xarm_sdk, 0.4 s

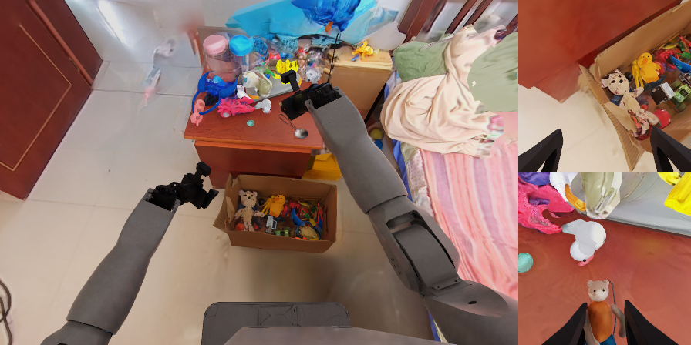R 774 -36 578, 55 37 -75, 56 -83 1, 29. L 540 236 429, 51 -43 -74, -64 -77 0, 71. Base. Camera 161 60 1244, 47 0 -88, 0 -100 0
right.set_servo_cartesian([774.4, -36.4, 578.3, 179.0, -41.6, 34.9])
right.set_gripper_position(279)
left.set_servo_cartesian([539.6, 236.5, 428.9, -179.8, -41.9, -40.0])
left.set_gripper_position(671)
base.move(0.0, 0.0, 0.0)

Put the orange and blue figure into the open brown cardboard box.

right.set_servo_cartesian([727.9, -38.9, 580.7, 178.8, -43.4, 35.2])
right.set_gripper_position(0)
left.set_servo_cartesian([539.6, 236.3, 428.9, -179.8, -41.9, -40.0])
left.set_gripper_position(676)
base.move(-0.1, 0.1, 0.0)
